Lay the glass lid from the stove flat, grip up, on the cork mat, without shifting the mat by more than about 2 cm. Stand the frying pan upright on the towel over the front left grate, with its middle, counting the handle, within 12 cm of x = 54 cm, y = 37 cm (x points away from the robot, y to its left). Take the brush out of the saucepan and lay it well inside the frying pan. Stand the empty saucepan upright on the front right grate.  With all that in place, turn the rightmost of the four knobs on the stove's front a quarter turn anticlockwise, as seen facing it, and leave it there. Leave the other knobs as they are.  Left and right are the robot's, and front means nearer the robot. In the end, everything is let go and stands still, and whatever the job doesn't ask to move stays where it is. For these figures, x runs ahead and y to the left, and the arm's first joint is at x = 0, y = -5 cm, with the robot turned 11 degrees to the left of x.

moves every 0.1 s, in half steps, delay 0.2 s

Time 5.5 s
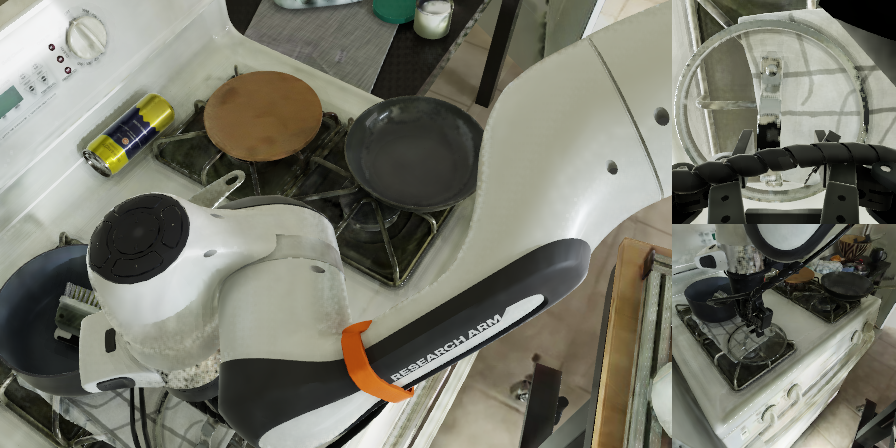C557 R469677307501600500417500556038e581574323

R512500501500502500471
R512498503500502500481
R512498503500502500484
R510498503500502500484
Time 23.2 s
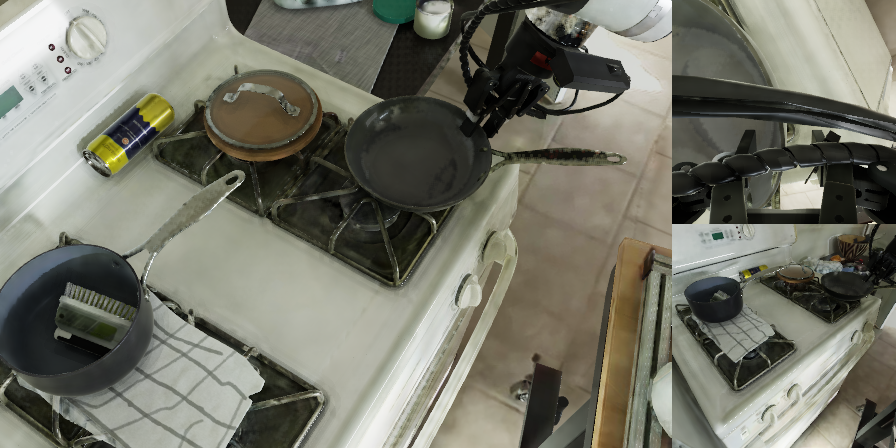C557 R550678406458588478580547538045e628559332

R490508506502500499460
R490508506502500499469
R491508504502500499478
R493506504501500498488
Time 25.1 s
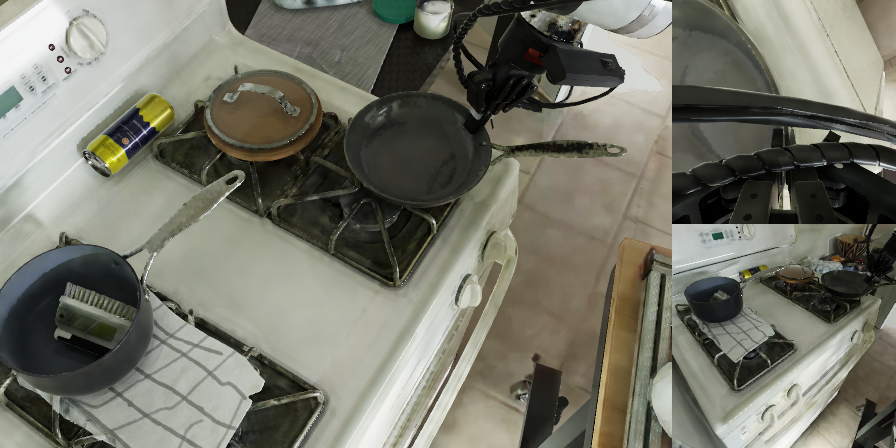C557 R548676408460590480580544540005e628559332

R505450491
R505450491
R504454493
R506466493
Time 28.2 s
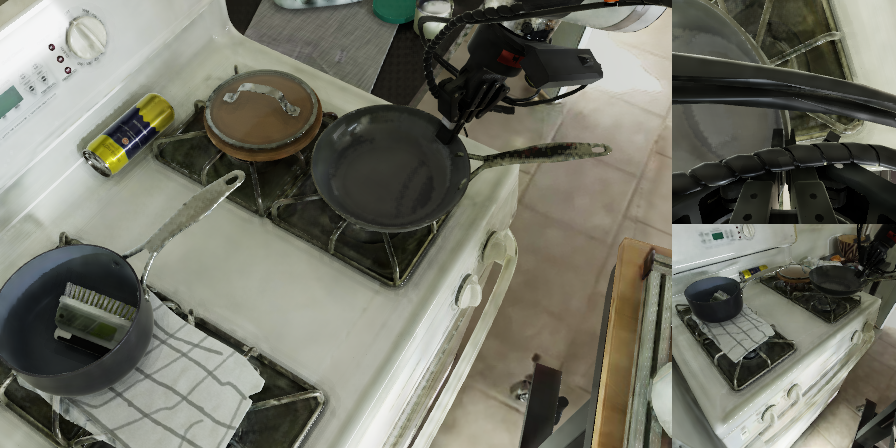C557 R535666393463589475572545552005e630559327

R441502444494476498495
R432502438494474500495
R444500447494478500495
R441502444494478500495
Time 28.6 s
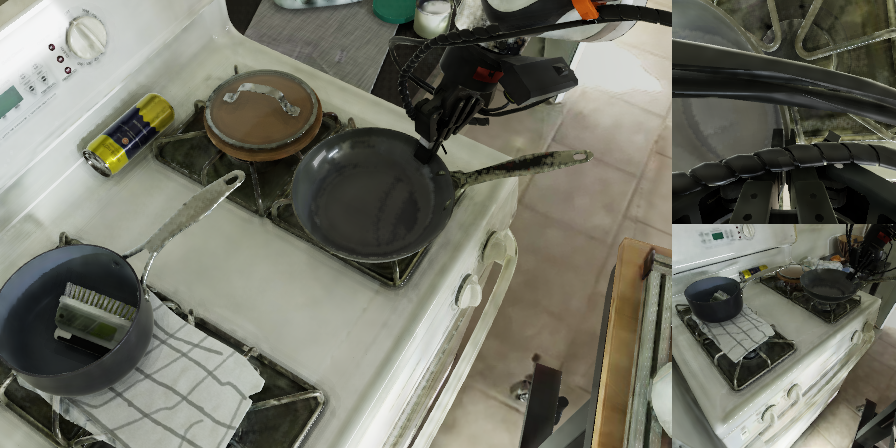C557 R526667384467590470565545562005e627559328

R441502444494476498495
R432500438494474498495
R443500449492480498495
R440502446492478498495
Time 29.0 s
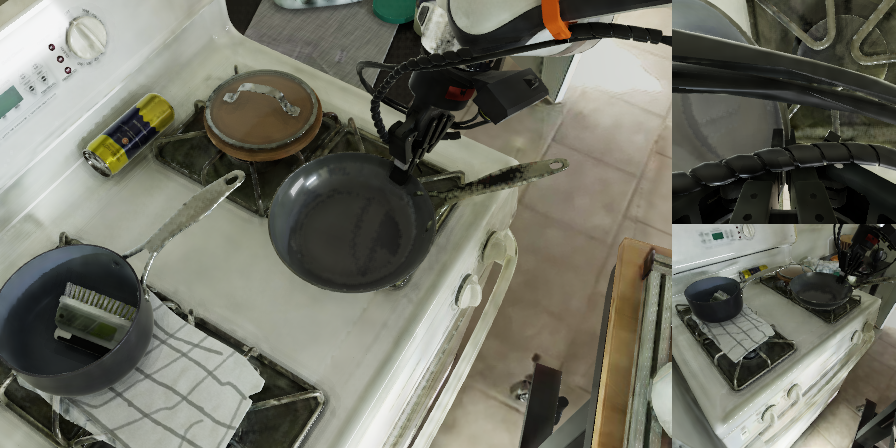C557 R518667375471590467557544569005e623559329

R439502444492476498495
R432502438494474498495
R442502447494480498495
R441502444494478498495
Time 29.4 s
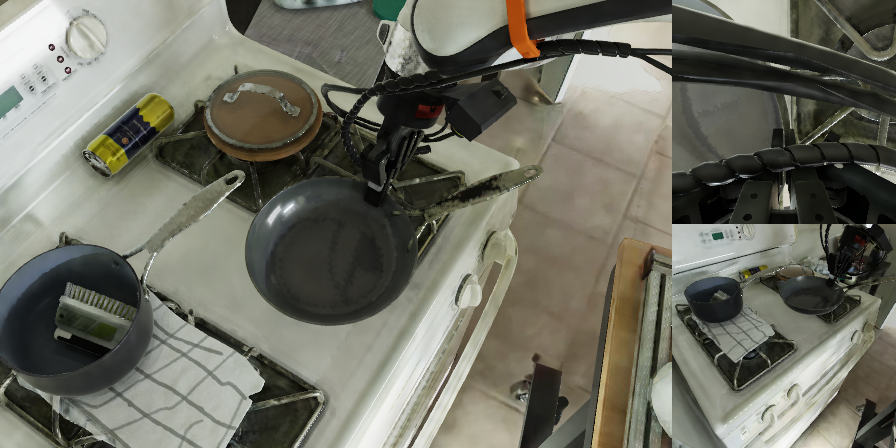C557 R511667368474590464550544574005e618560330

R439504442492476498495
R432502438492474498495
R443502449492478498495
R440504446492478498495
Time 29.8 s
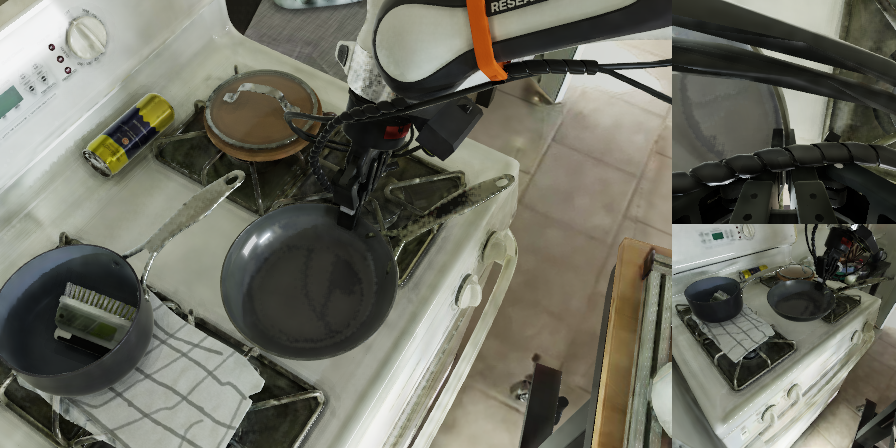C557 R502668359478590461541544580005e613561331

R439504444495476496495
R432504438495474496495
R445504450495478496495
R443506449495476495495
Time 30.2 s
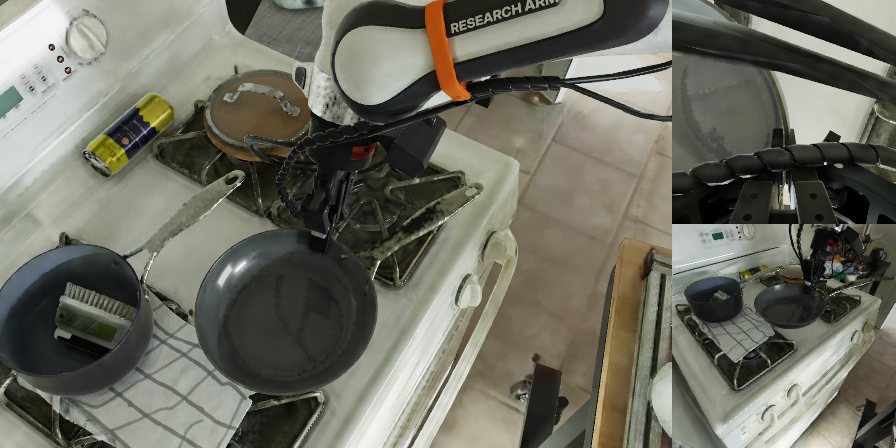C557 R492668349483589458531545584005e605563333

R443508449497474495495
R436508445497472495495
R446508456497478495495
R444510454498476493495
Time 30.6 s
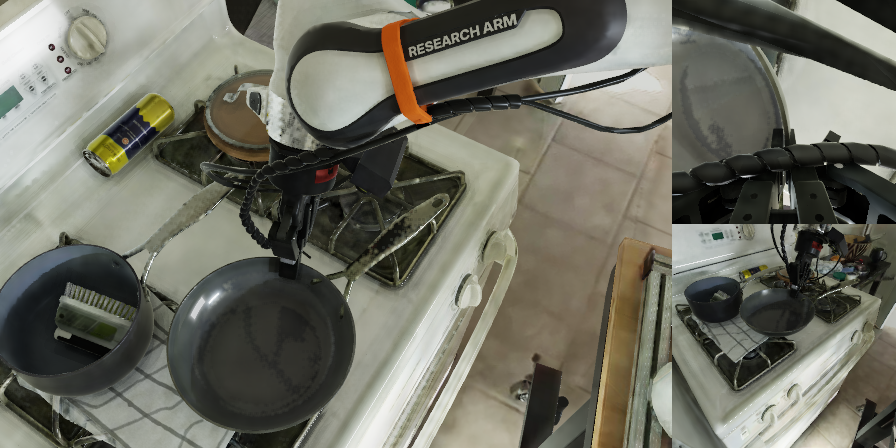C557 R484668341487589456521546586005e598566333

R443510451498472493495
R434510445498468493495
R446510456497474495495
R442512455499472496495
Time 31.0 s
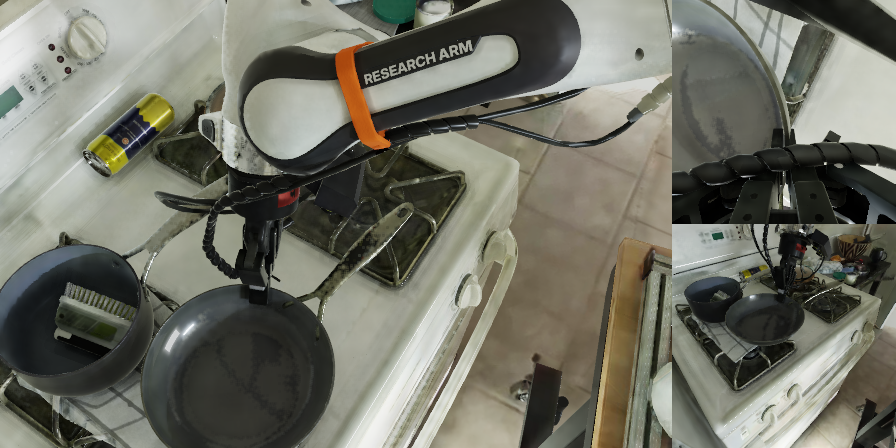C557 R476668332493589455510546588005e590570334

R445514458500470494495
R447514460500470494495
R449522467498476493495
R454530477498480493495
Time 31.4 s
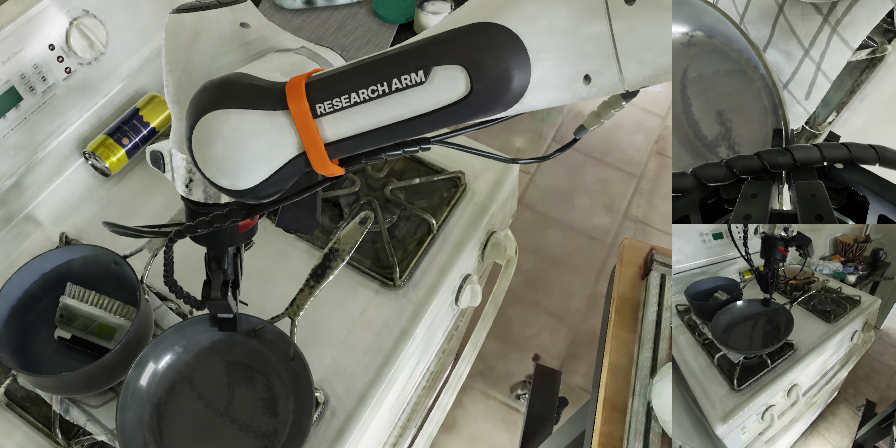C557 R468669325499589454498546589005e582575334

R464534488500486494495
R472532496500488494495
R482524499499492496495
R491520504499494496495
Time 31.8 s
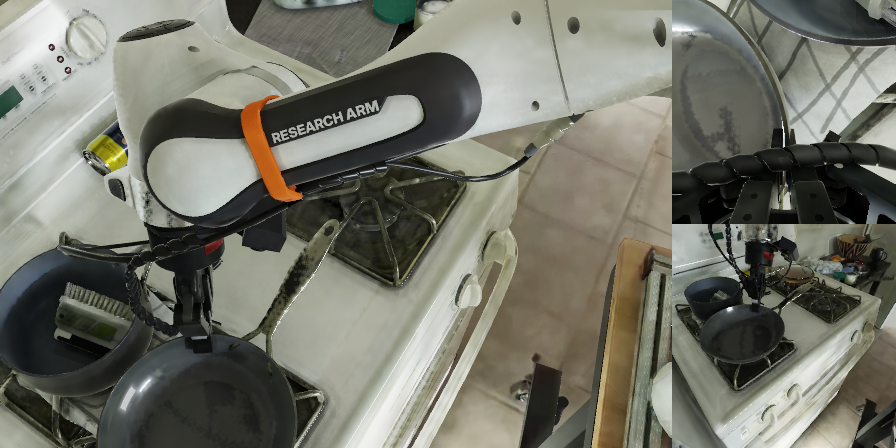C557 R462672321503589455492545589005e575581335

R496518505499496496495
R500520508500496494495
R502522509500496494495
R501524511500496494495
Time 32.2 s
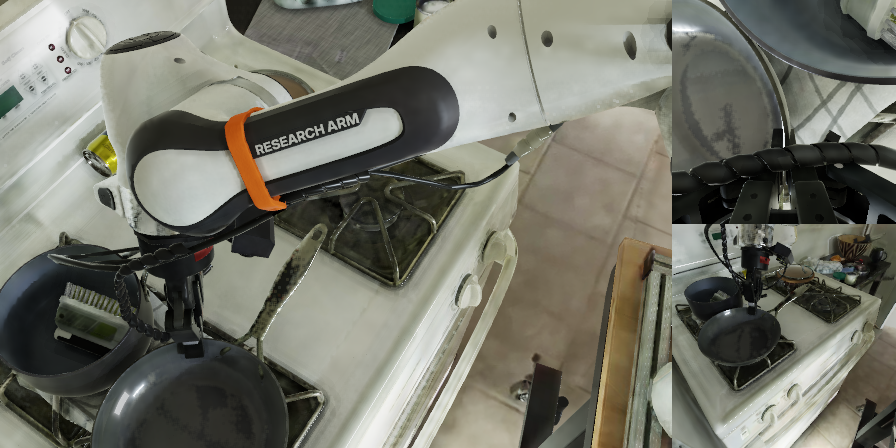C557 R460674321503589454491546588005e573583335

R502522509499496496495
R502516509499498496495
R504512509
R504508509
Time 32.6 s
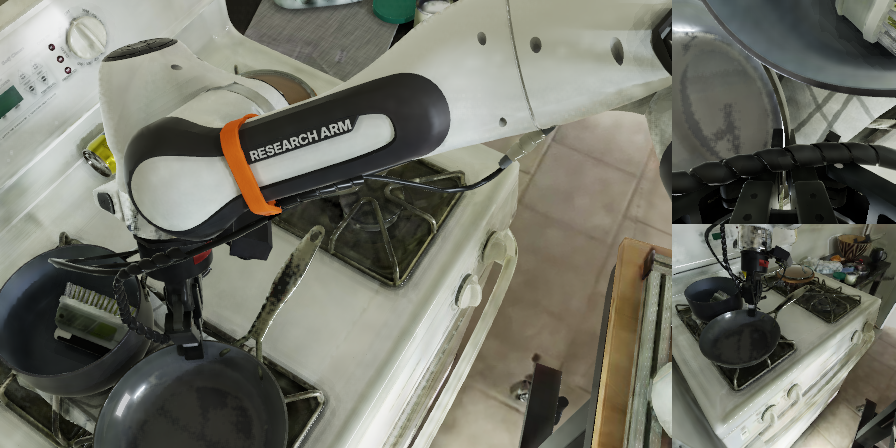C557 R460677321504589454490546588005e571584335

R504506509
R504506509
R504506509
R504506507
R503506505
R503504503
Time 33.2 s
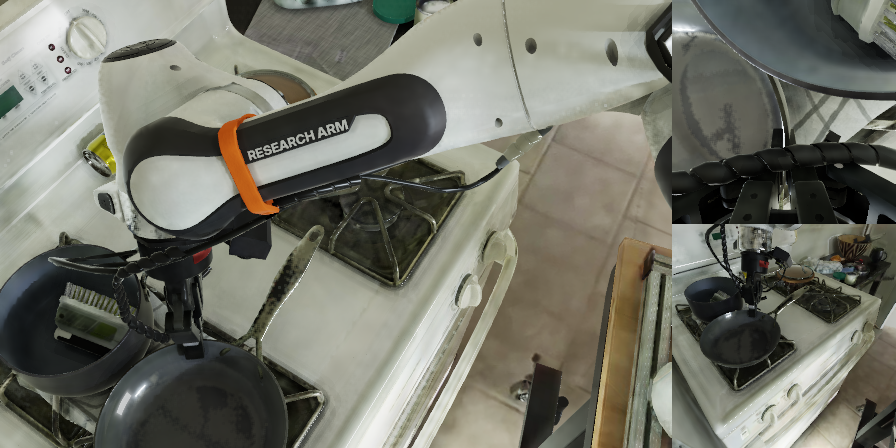C557 R460677322505589454490546588005e571585336

R504504501
R504504501
R504504499
R504504499
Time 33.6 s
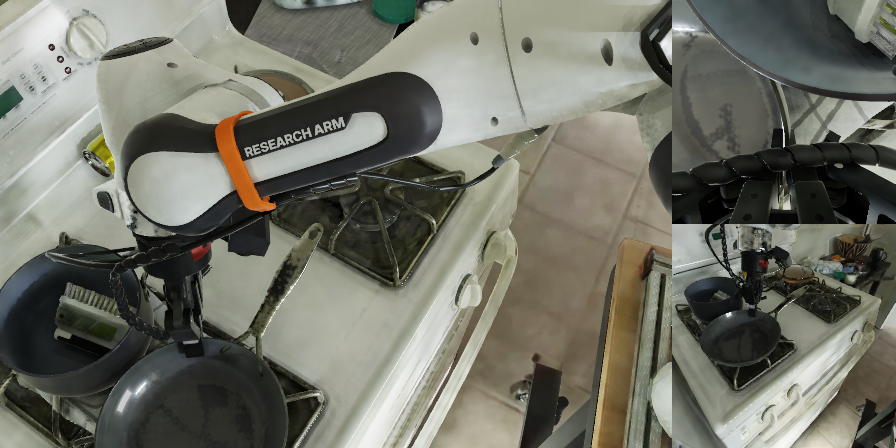C557 R460677322505589454490546588005e571586336

R504504499
R504504499
R504504499
R504504499
R502504499
R502504499
R502504499
R502504499
R502504499
R502504499
R502504499
R502504499
R502504499501500498537
R502504499501500498537
R500504500500500500535
R494500500499502502526
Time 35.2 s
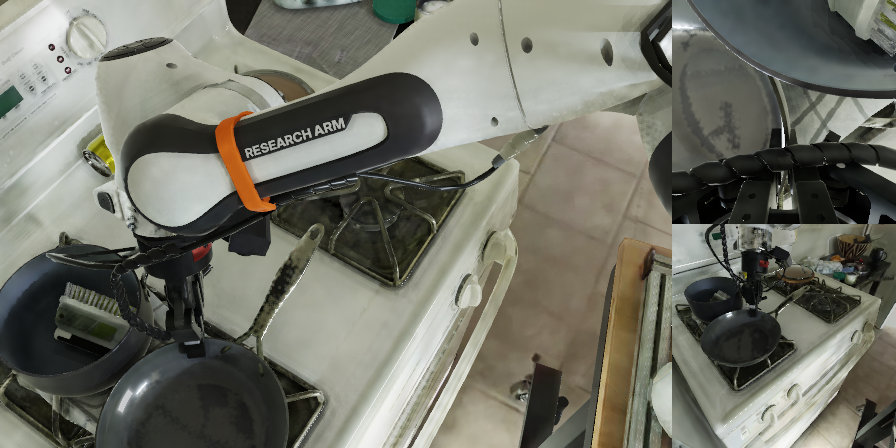C557 R461678322507589454490546588016e570586336

R492496500499502502517
R492494500499502502507
R492494500
R492494500
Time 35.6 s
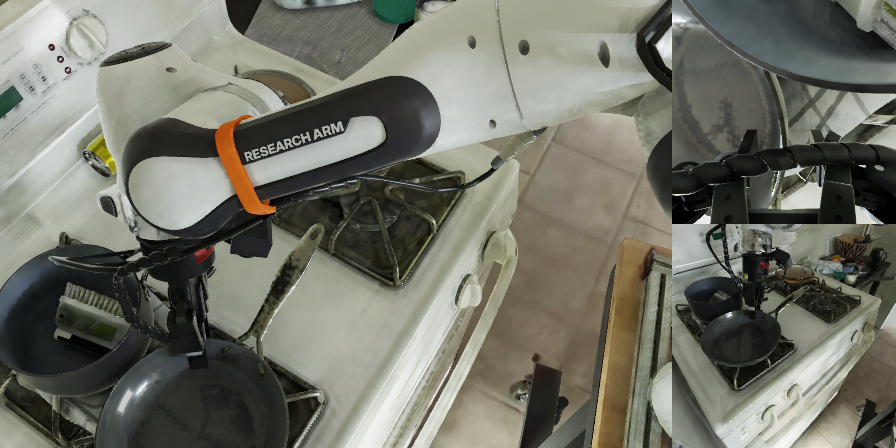C557 R461679322507589454491546588043e570586336

R492494500
R492494500
R494496498
R496498499
hold
R494474507505504504500
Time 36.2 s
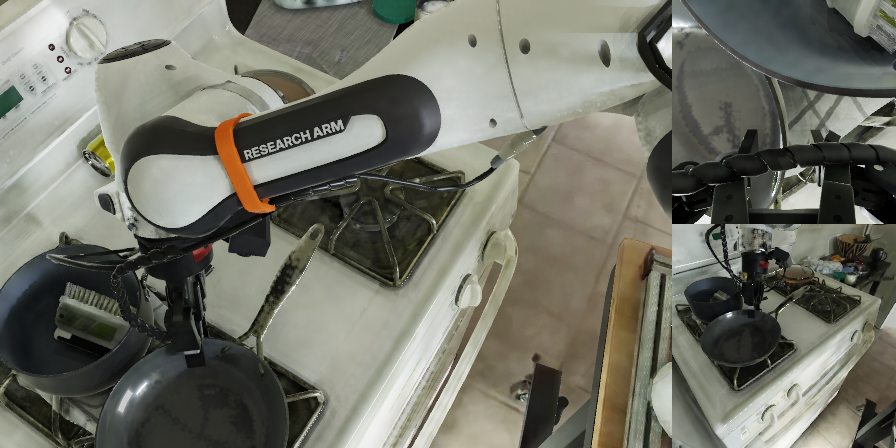C557 R461678323507589455491546588042e570586336

R489448516511510505500
R488420528523518506500
R490404537533524509500
R488404538541526509500
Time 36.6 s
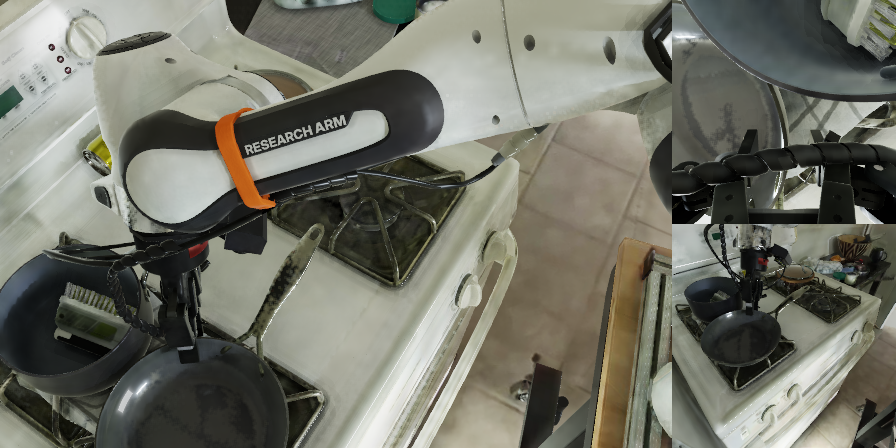C557 R459675323503590456493544589042e571585335

R485410533543528510500
R474432526545530508500
R463452521545532508500
R446474514545532508540
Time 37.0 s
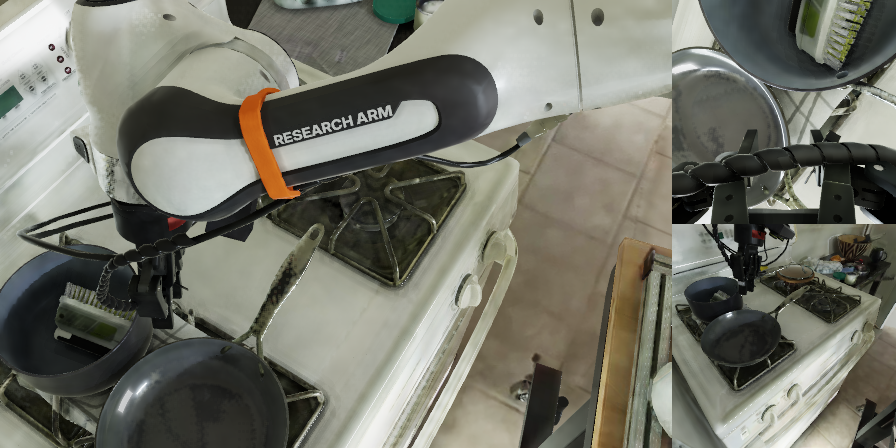C557 R453658328492596475506526597042e576579331

R431486510543530510540
R415498506543530510538
R407508506541530509529
R421514507533522507519
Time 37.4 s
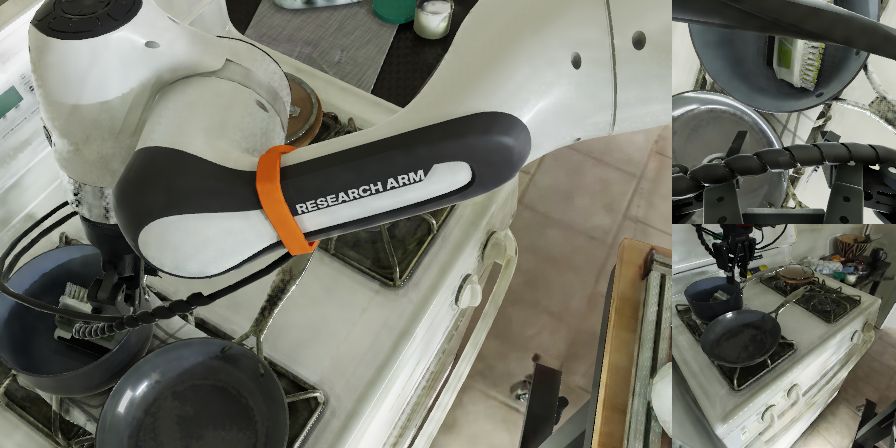C557 R446653328485599497521506598063e575580325

R427516509531520507510
R435514511531520507500
R444508514530518504500
R457514513522514502500
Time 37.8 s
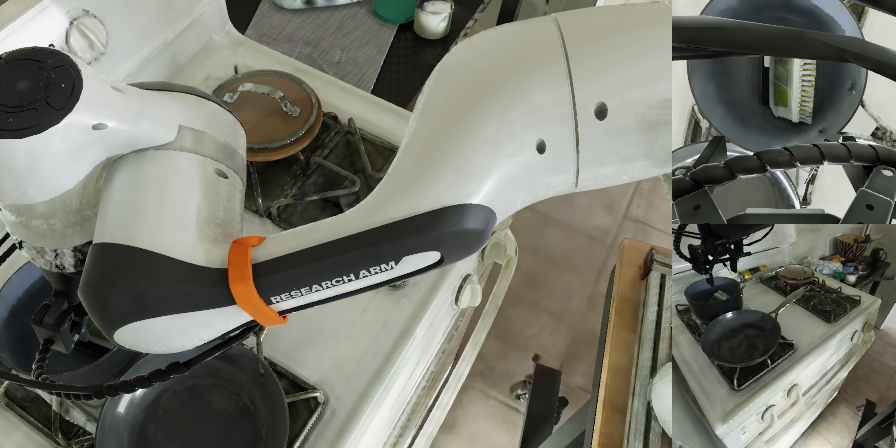C557 R436655327481597513532493594083e569586321

R467518514515508498500
R476520518511504497500
R482520520511502497500
R485518519509502496500
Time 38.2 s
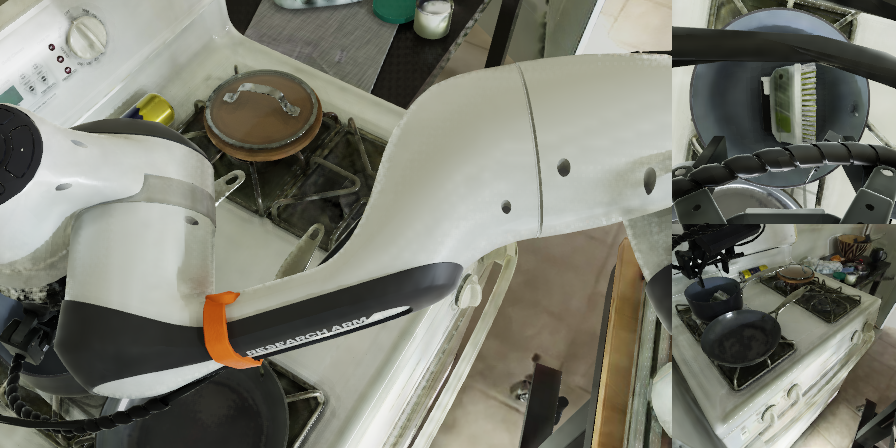C557 R430656327479596520537489592083e565591318

R488518515509502496500
R488518513509502496500
R490516514509502496500
R494512513507502496500
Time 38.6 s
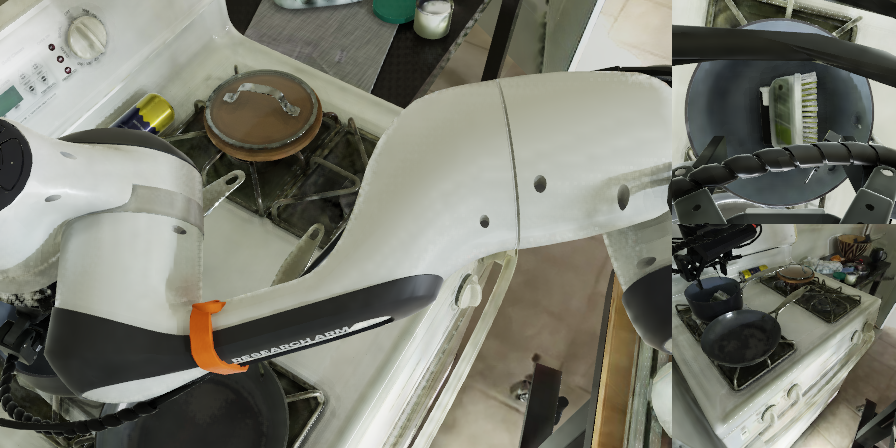C557 R427659328479595522538488591083e562595318

R499508512507500496500
R503504511508500494500
R505502512508500494500
R505502512508500494500
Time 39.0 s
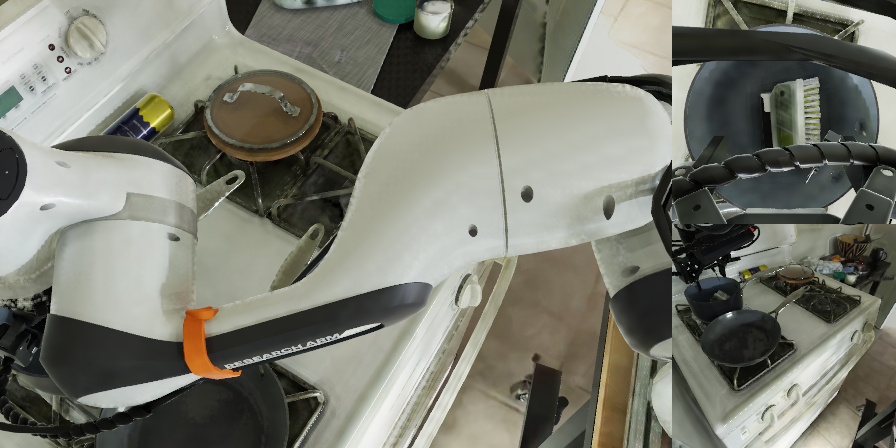C557 R426660328479595522539487591083e561597318

R502504509505500495500
R500504506
R499504504
hold
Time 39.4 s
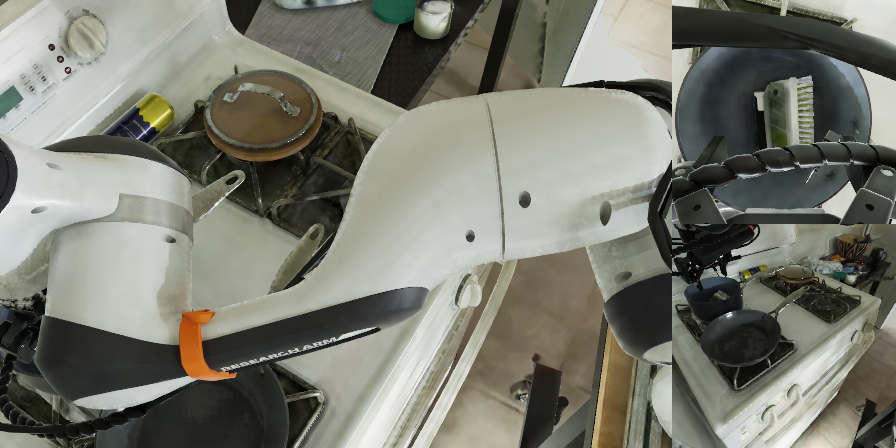C557 R427660329481595525539484591083e560598317

hold
hold
hold
hold
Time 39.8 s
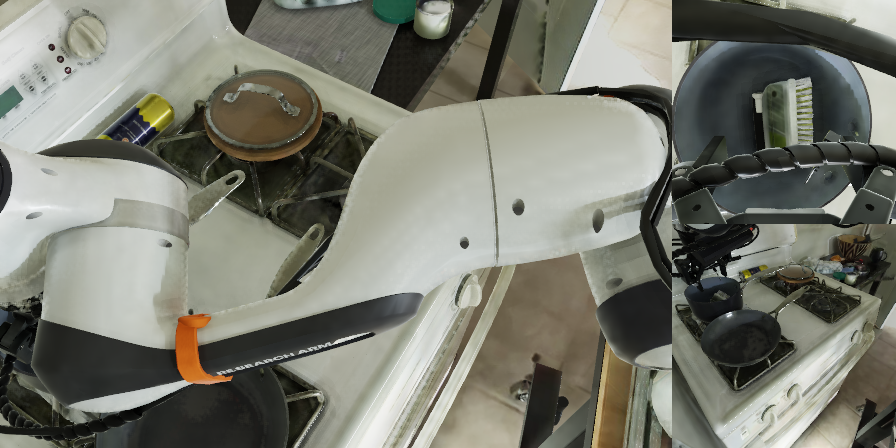C557 R427660330482595525539483590083e559599317

hold
hold
R498522506
R493544511
R487572517
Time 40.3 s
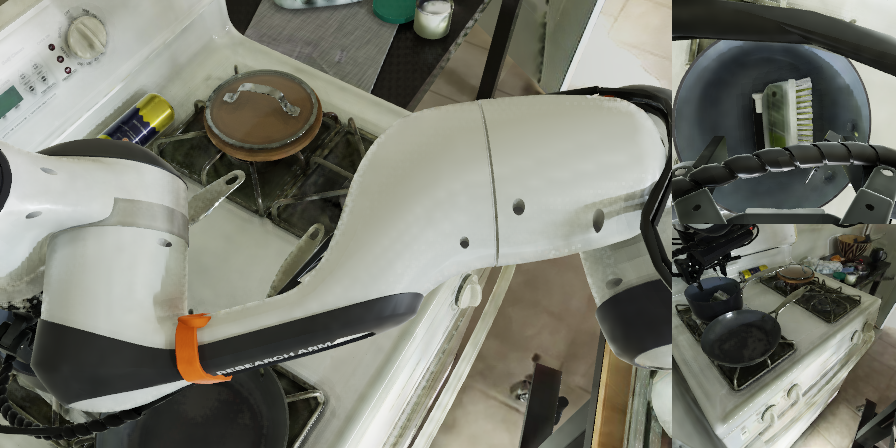C557 R427660330481595525539483591083e559600317

R481590524
R477592525
R477588525
R480568519
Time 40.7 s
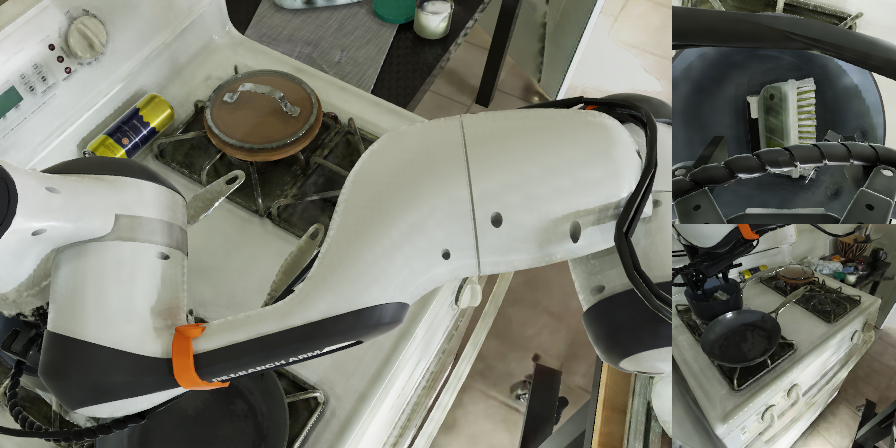C557 R426671332483595526539482590083e557603318

R481552516498498506500
R485530508498498506500
R489514503496498505500
R491504502
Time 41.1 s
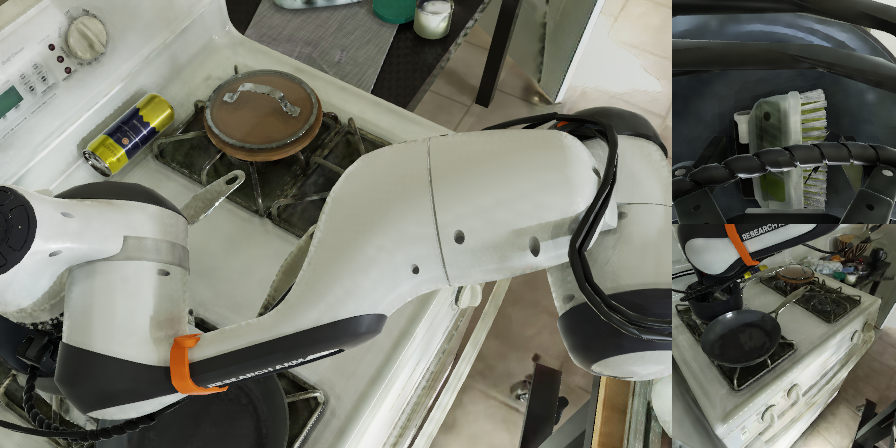C557 R424680335483595527539482590083e555607319

R493502502
R493502502
R493502502
R496504501497500503460
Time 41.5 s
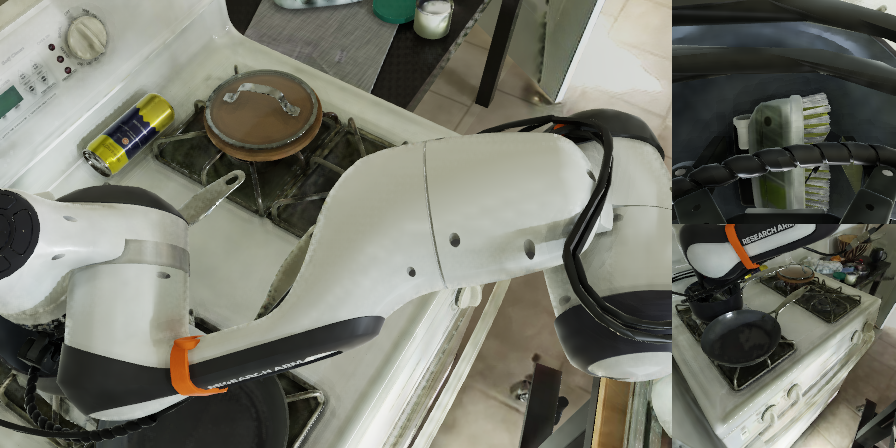C557 R423680335482595526538482591083e555607319

R499506498498500501460
R502506494498500501460
R504506493498500499460
R505504495498500499460
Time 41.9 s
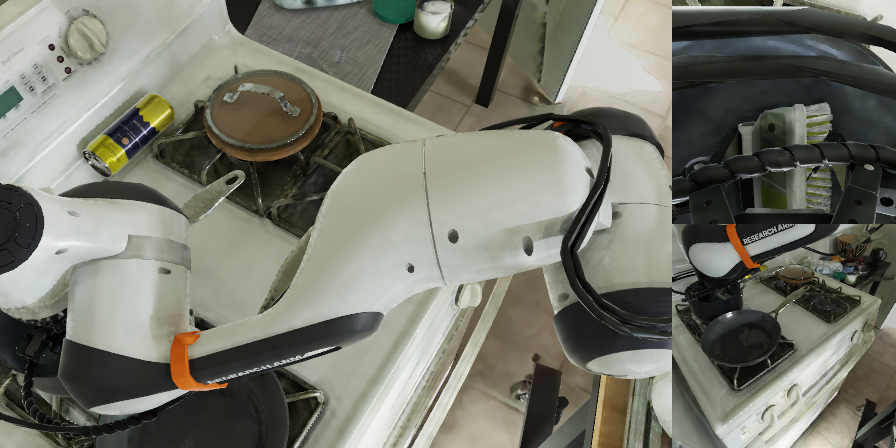C557 R422680336481595526538483591067e555607319

R507504496498502499460
R507504496498500499460
R507504496
R505504495
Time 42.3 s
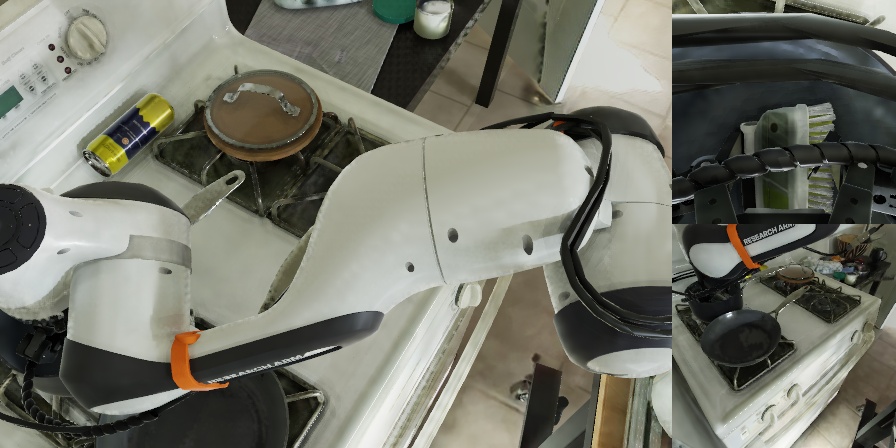C557 R422680336480595526538483591064e555607319

R505504495
R505504497
R506482493
R509460490
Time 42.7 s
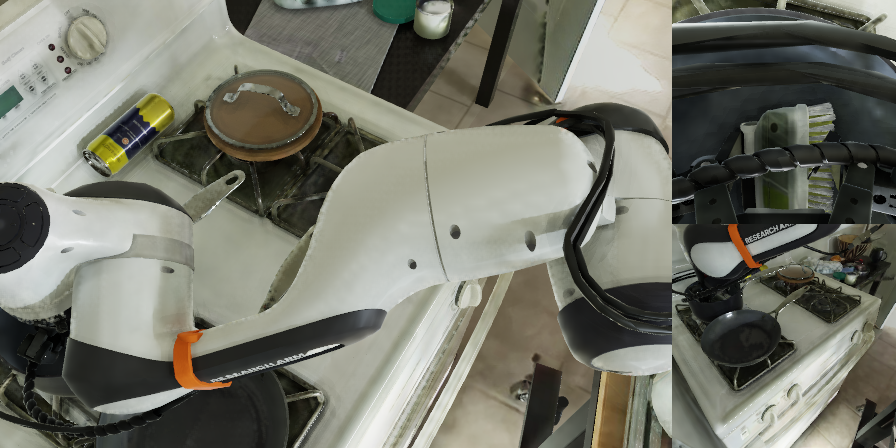C557 R422680335480595525538484591064e556606319

R503424490501502504490
R497390495501502511490
R491358502503504518490
R488342505504504522490
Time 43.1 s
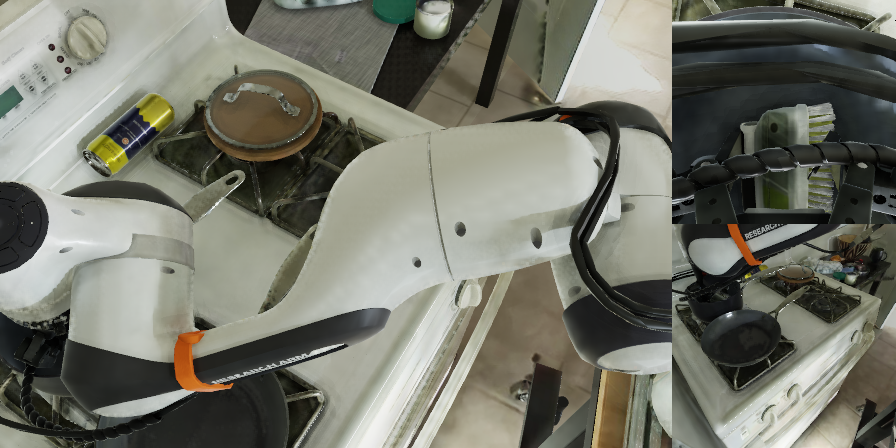C557 R422677333479595524538485591064e556604319

R495378505504504516490
R498422508505504512490
R500462508505504505490
R497484510505504504490
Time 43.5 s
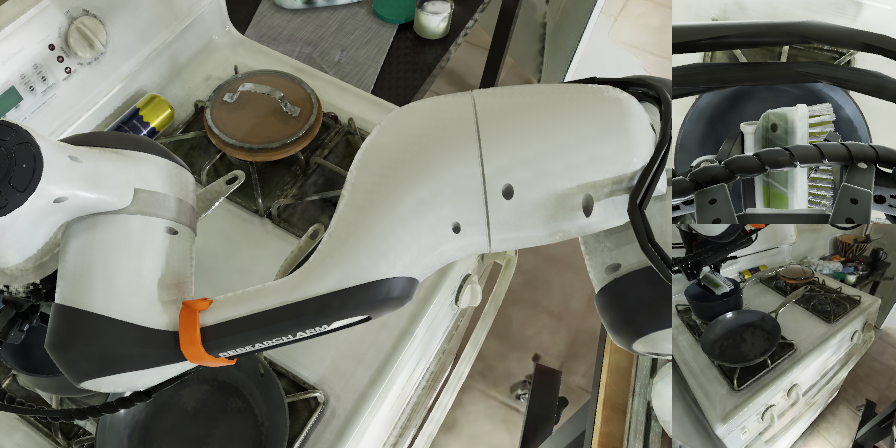C557 R421658333471593523539489592064e560598319

R495486509505504504490
R493482511507504506490
R491480510507504504490
R495484509505502504490
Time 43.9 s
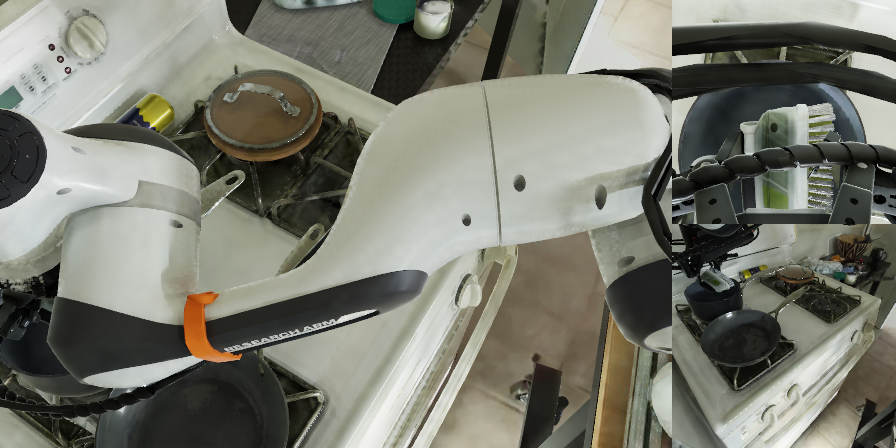C557 R421658333471593523539489591064e561596319

R496488505
R497492503
R497496503
hold
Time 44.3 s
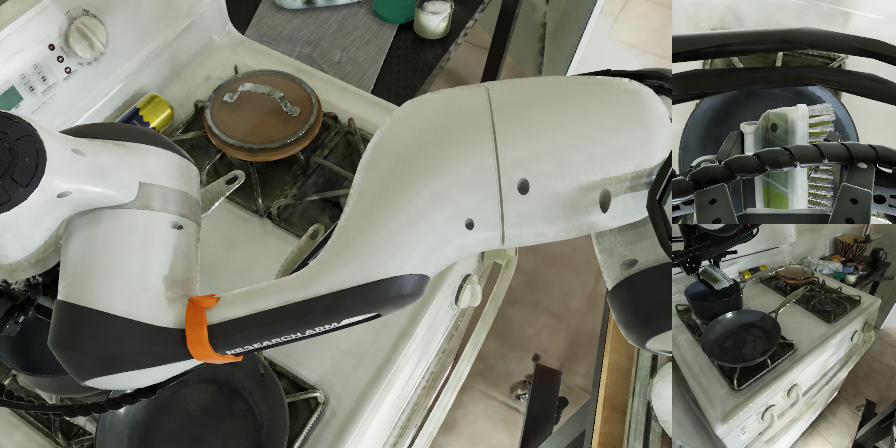C557 R421656334470592526540488591064e561596319

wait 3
R509476488
R520452479
R544454460499500496490
R567464446500500494490
R585484438499502489490
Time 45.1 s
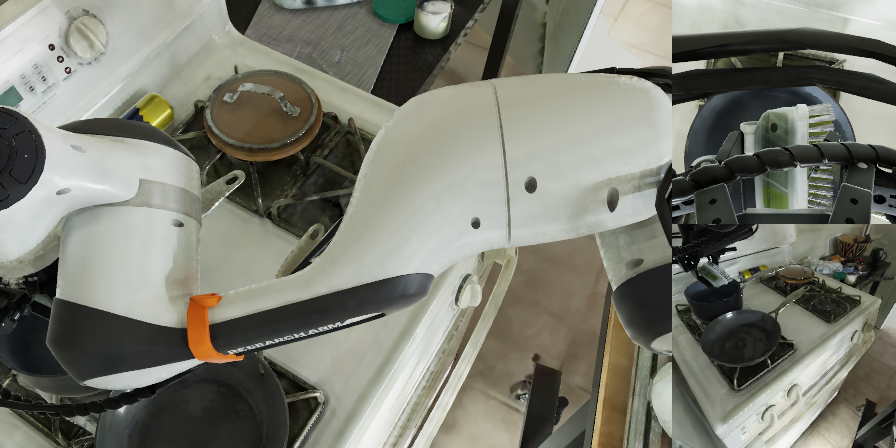C557 R421651332468591526540488591064e563594318

R598502436499502489490
R607514436499502487490
R608518438499502489490
R608522440499500489490
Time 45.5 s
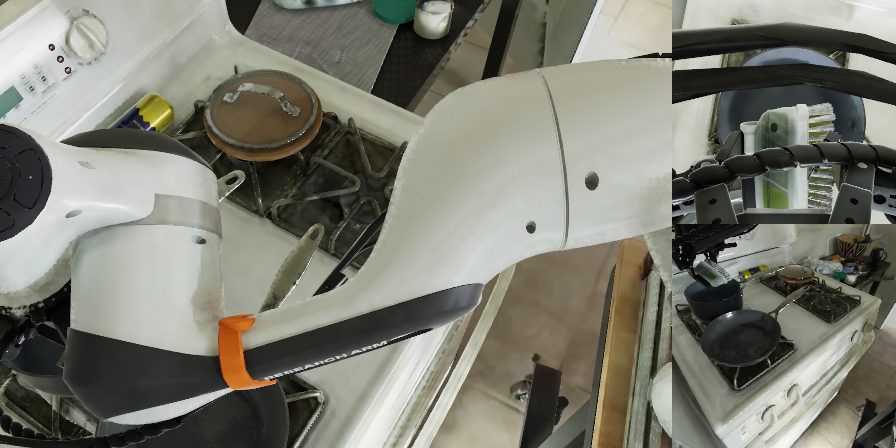C557 R429649322471592526540487591064e569587315

R606524440498500491490
R602526439498500493490
R597538440498500493490
R593548440498498493490
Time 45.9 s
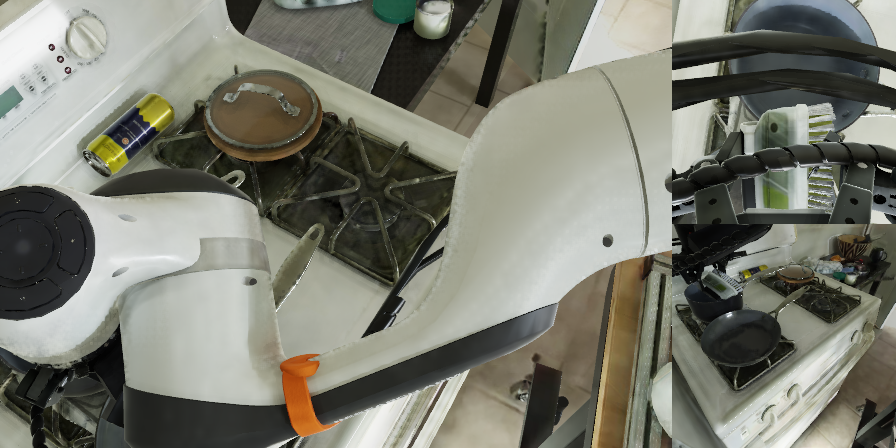C557 R440651314475593527540485590064e575580312

R588556445498498493490
R572572457497498495490
R557580468497498495490
R543582479
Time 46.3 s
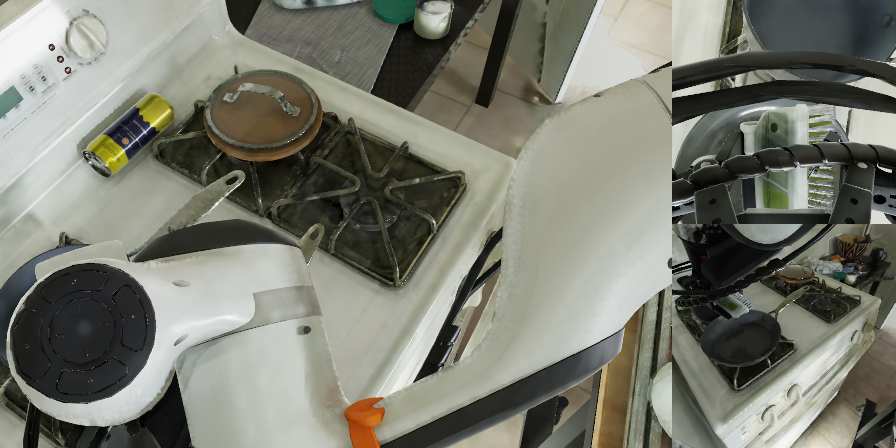C557 R451659305478594526540484590064e581576311

R533564486
R524556490499500498490
R517548490
R513544489
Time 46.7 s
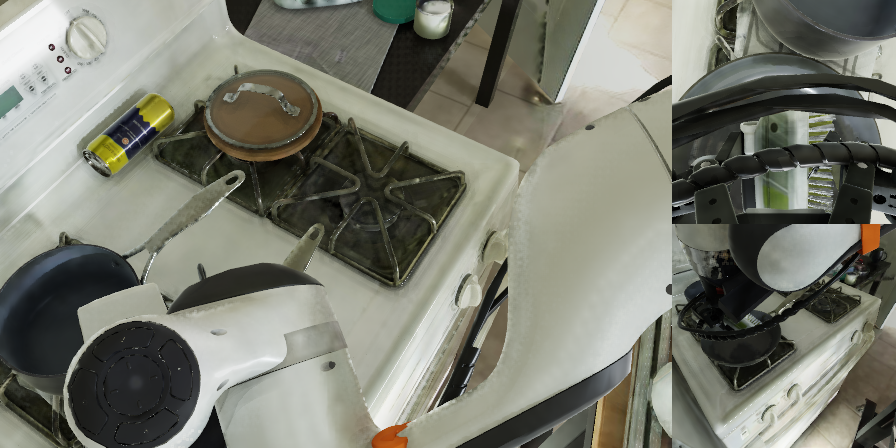C557 R456669303480594526539483590064e582575310

R509542488499498498490
R508536488
R505532489
R505530489
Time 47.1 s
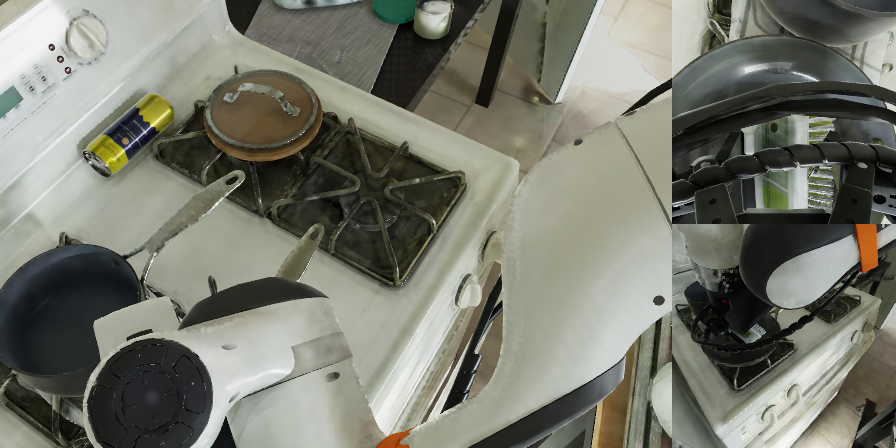C557 R457674303481595526539483590064e581576310

R505530489
R505530491
R505528491
R505522491
